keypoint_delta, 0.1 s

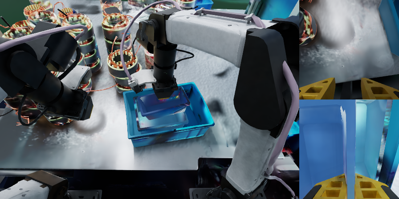R 44 435 376, 1 100 0, -18 0 98, 2. L -180 376 267, 5 94 33, 99 1 -17, 29. Camera 569, 1 77 63, 100 -1 0

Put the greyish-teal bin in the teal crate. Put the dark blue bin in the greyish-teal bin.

R491511496502499499503500490
